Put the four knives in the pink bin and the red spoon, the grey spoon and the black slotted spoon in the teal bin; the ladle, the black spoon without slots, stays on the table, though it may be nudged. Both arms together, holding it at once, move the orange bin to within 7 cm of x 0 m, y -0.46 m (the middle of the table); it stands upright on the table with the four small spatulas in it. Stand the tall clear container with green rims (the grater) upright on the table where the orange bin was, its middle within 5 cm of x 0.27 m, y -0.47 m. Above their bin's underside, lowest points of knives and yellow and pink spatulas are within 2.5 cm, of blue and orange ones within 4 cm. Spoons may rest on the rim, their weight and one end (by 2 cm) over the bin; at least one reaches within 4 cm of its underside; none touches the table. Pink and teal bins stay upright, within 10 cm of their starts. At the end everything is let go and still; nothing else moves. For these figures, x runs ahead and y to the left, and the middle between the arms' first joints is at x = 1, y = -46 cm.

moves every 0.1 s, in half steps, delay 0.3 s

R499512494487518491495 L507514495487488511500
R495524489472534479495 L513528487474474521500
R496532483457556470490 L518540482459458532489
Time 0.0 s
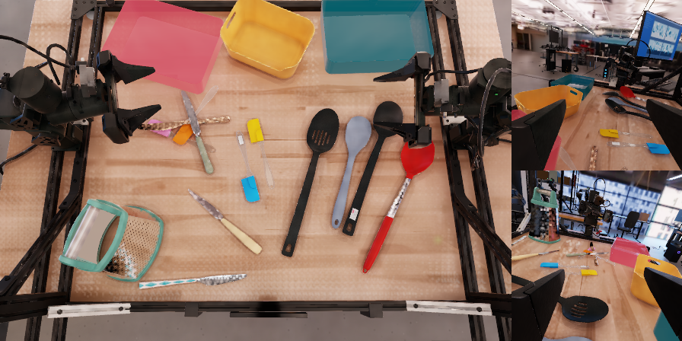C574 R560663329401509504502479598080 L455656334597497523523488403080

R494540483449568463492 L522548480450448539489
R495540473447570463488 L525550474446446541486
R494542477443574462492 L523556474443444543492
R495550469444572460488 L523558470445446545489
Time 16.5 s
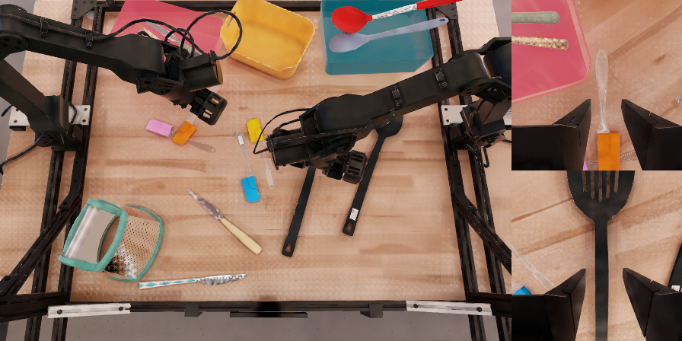C574 R534693304502600499595498469035 L468693345517594528583501445029

hold
R498532502 L500532502500498498500
R495564506500502502500 L502564500500496498500
R499566506 L498568500
R498548502 L500550500
R498522500500498500464 L498526500500498500471
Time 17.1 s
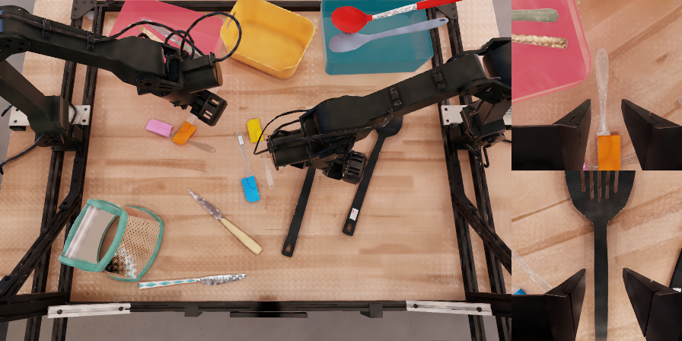C574 R534698304502600499595498469035 L468699346518594529584500446029

R500508500500498500464 L500510500500498500471
R500502500500500500477 L500502500500500500484
R500500500500500500484 L500502500500500500491
R500500500500500500484 L500500500500500502491
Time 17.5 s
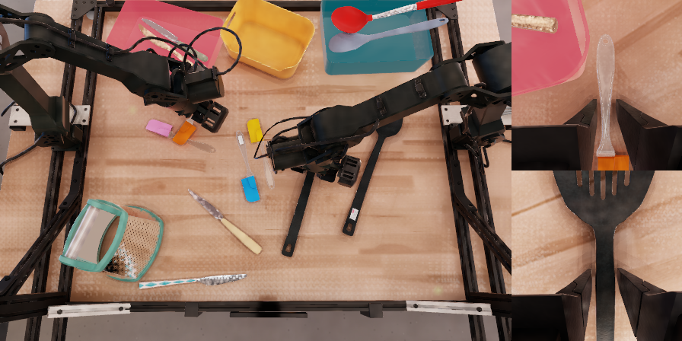C574 R534704305502600499595498469017 L468705346518594529585500447010

R500500500500500500484 L500500500500500502491
R502476500 L499474494
R502448500 L499448488
R500426500 L500428482
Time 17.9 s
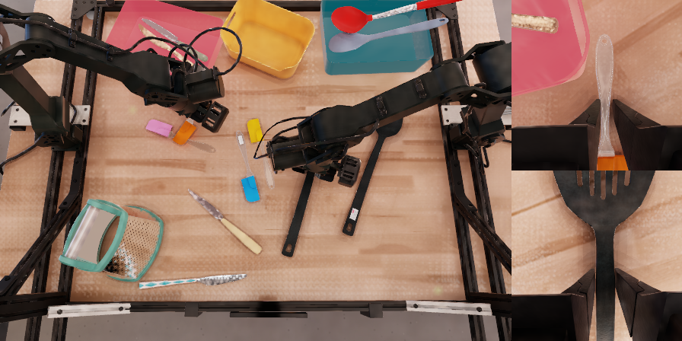C574 R534704305501600499595498469017 L468705346517594529585501447010

R502422502 L498422482
R502452500 L501450490
R500484500 L500482496
hold
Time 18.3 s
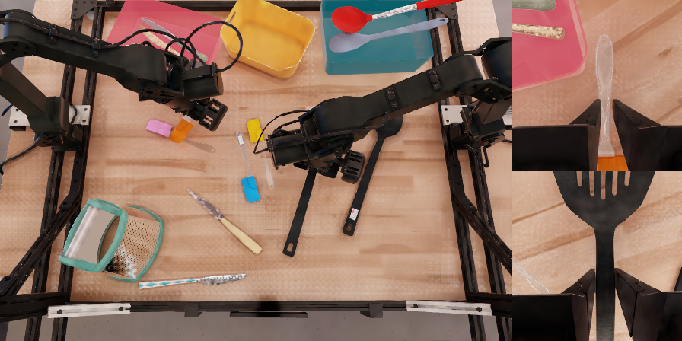C574 R534691305502600499595498469017 L468692342517594529585501447010

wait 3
R504490537500486500490
R507482571500470500490
R511474612500452500490
R513468630500442502490
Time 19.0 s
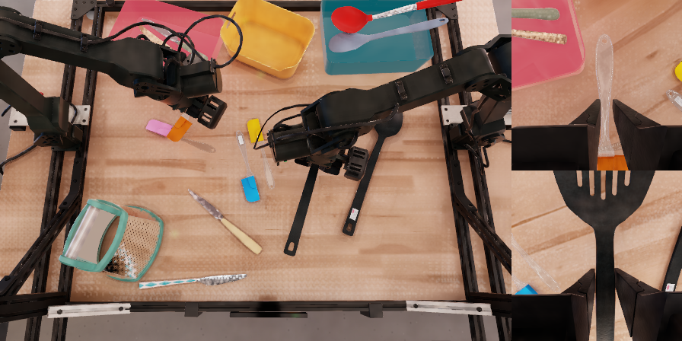C574 R534690306501600499596498471017 L468691342517594529585501447010

R514464640502440502490 L520480522504518498491
R514462640502440500490 L540460540508536499491
R519462637500438500490 L566444565514556501491
R523462637500438500490 L581442578518566502491
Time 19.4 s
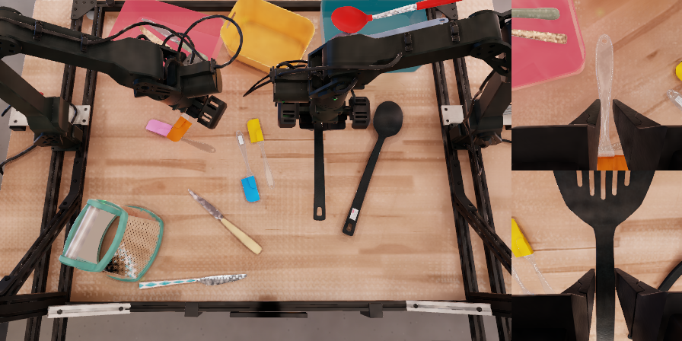C574 R536684331501600496600499508017 L469690343518594529584501445010

R546468623500432498490 L589450591516564498491
R567472611500426496490 L591464594514560497491
R596484582499424490490 L595478594513554495491
R613490556497420486490 L597486594515554495491
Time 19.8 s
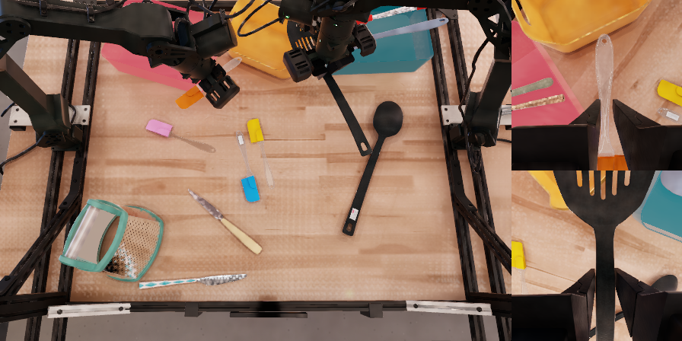C574 R540676357502600494587501550017 L485679358531591527553508415010

R632502529498424484490 L595494594515556495491
R641506518498428484490 L595494594513556495491
R634528525500428484490 L568530567508538497491
R619548538499426486490 L542562540506522499491
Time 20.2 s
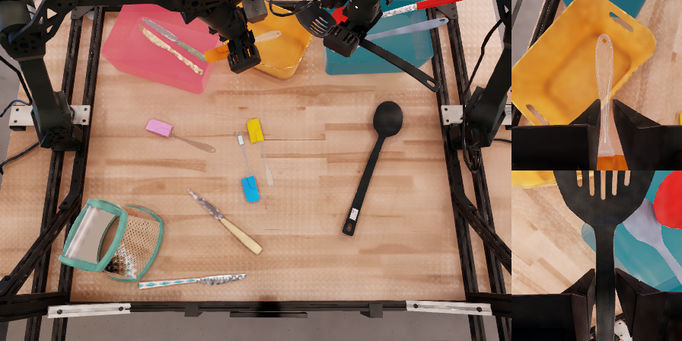C574 R561674369512599492549501587017 L504677377543588520519513403010

R578578544501444490490 L520584516502508500491
R542596542501460494490 L509588507
R514580525502482498490 L502572500
R505558509 L500554500
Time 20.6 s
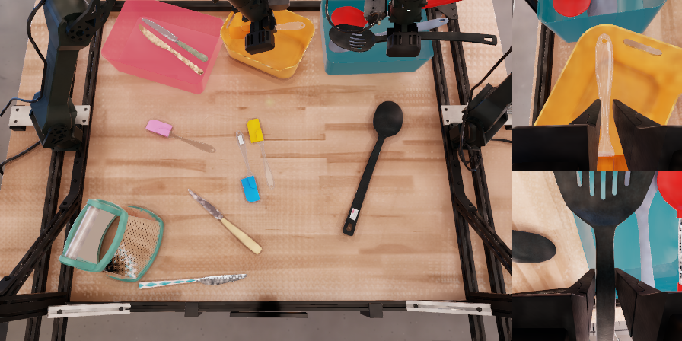C574 R585682375521598498502502600017 L514688387547587514499516401010

R500528500500500500518 L500526502500500500518
R500512500500502500518 L500508500500500498518
R500502500500500500515 L500500500500500500514
hold
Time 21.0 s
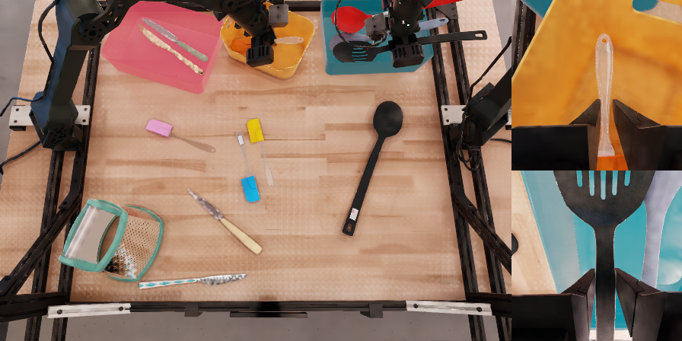C574 R587695378521598500495501600018 L514699387547587514499516401012

hold
hold
hold
hold
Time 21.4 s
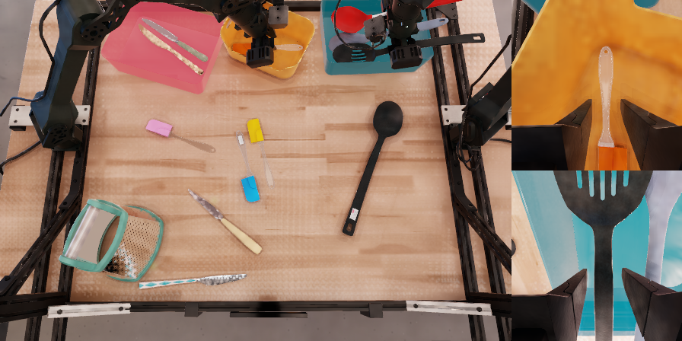C574 R587695378521598500495501600033 L514699387547587514499516401027

L497468488500504502500
L493432473500506504500
L488412439499512510500
L483410412499518514500
R498468498500510504500 L476448379498522518500
R496438496499520506500 L476480363500524518500
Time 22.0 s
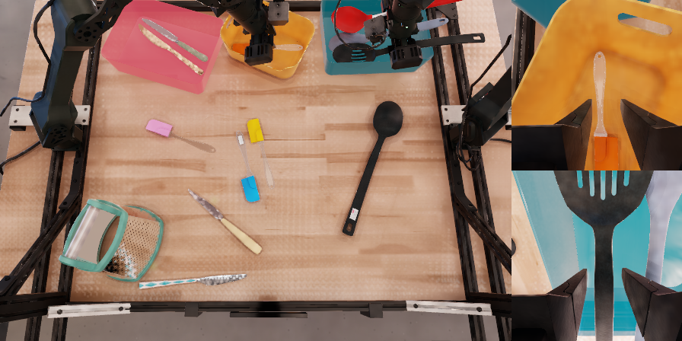C574 R587695378521598500495501600033 L513688382545589511495515401027

R465426470501536510500 L474504357500522518505
R433432443503548514500 L472506359500522518505
R409460425505550515500 L472502360500522518506
R402486418507548515500 L474502359500522518500
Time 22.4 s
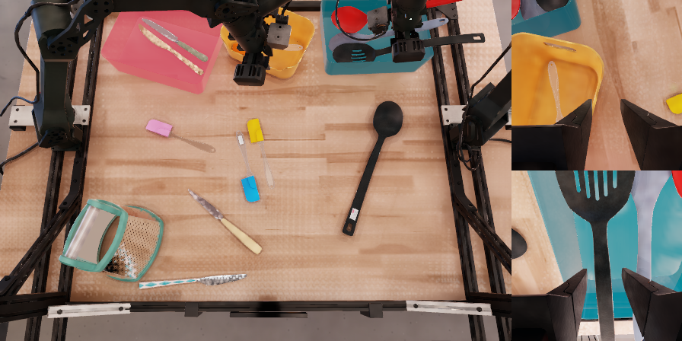C574 R585686376519598498507501600033 L508682355535594505477513404028

R398498413505544513500 L474500357500522518500
R398498415505544513500 L472500359500522518500
R398496417505546513500 L472500359500522518500
R398498415505544513500 L474502359500522518500
